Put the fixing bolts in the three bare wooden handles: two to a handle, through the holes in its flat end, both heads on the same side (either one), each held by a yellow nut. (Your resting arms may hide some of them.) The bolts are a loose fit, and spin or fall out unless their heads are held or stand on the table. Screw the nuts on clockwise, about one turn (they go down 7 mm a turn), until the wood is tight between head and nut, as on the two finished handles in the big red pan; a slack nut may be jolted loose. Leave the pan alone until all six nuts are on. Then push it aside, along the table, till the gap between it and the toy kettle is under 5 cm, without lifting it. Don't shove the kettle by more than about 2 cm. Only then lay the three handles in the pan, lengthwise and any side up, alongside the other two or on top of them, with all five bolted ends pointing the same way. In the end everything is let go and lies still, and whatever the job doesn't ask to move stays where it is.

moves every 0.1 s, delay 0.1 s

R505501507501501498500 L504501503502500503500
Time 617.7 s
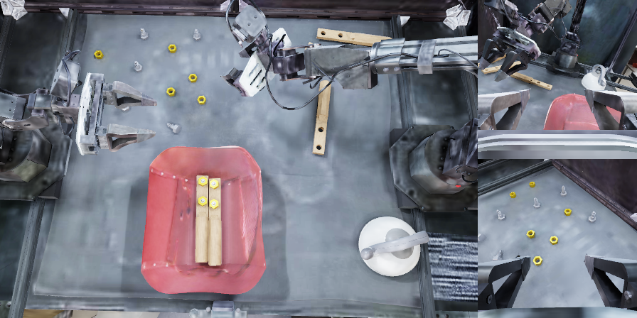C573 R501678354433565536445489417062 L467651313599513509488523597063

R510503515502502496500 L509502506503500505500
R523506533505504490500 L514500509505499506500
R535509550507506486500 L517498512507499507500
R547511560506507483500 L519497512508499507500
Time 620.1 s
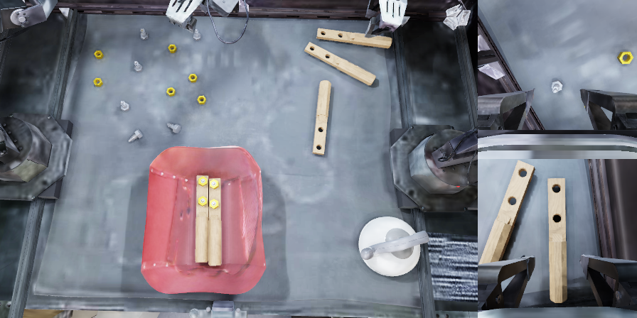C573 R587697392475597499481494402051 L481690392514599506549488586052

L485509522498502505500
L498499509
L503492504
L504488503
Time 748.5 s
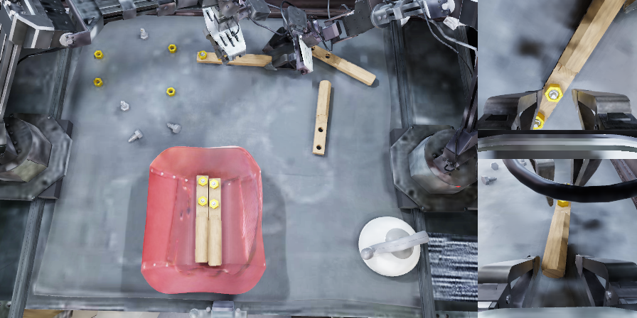C573 R522709377416553491508495400040 L498704377502600506449496586032

L501498503501442500500
L500499503501442500500
L501499502501442500500
L500499503501453500500
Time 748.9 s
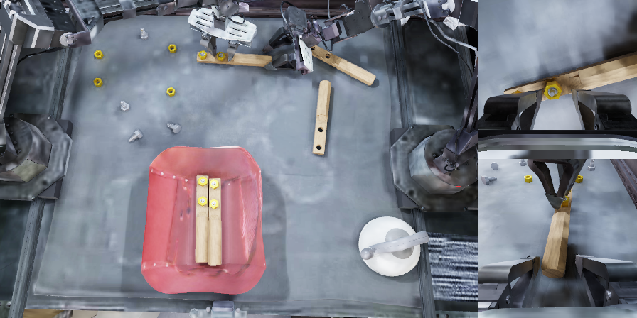C573 R522709377416553491508495400040 L498704380497600506404496526032

L499500502501464500500
L499499501501481500500
L498500501501493500500
L498500501
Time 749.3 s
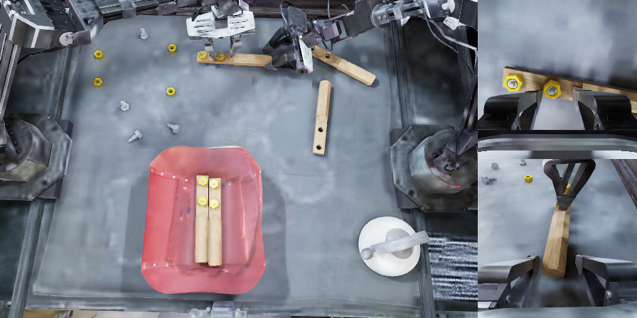C573 R522709377416553491508495400040 L497704381495600504401496486032

L498500501
L498499501
L498499501
L498499501
hold
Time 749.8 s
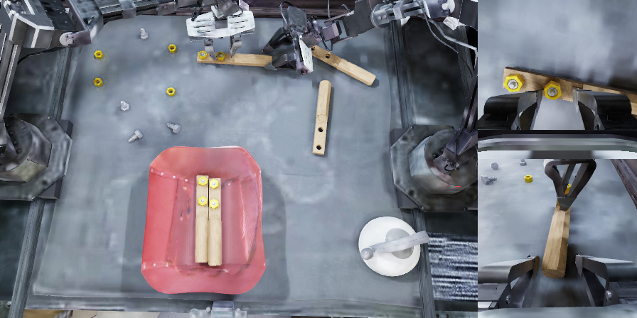C573 R522709377416553491508495400040 L497704381495600504401496486032

hold
L500498500
L500498500
L501497500
L500498500
L499497499500496500500
L498498499500493500500
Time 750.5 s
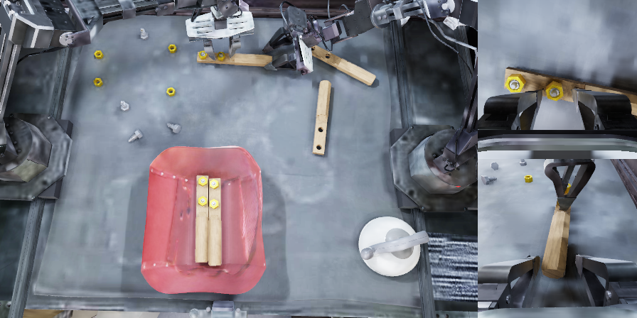C573 R522709377416553491508495400040 L497704381494600505401495485032

L498498498500491500500
L497499498500490500500
L498500499500494500500
hold
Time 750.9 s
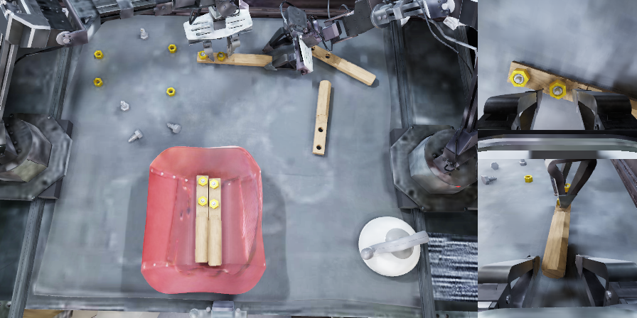C573 R522709377416553491508495400040 L496704380494600504403495474032

L500500500500500500468
L500499500500500500468
L499500500500500500482
L500500500500500500483
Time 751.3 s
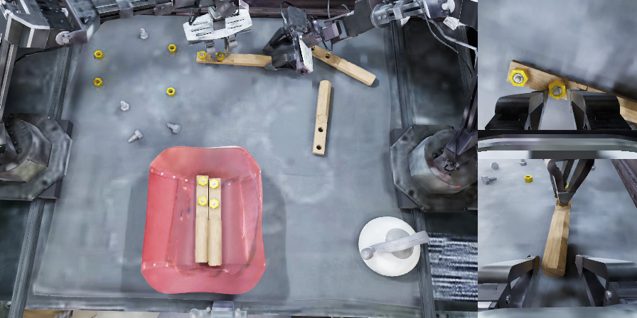C573 R522709377416553491508495400040 L495704380494600504404495474019

L500500500500500500483
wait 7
L500503500500507500490
L500506500500514500490
L499507499500531500490
R501500502 L499509496500545500490
R502500505 L499509492499542501490
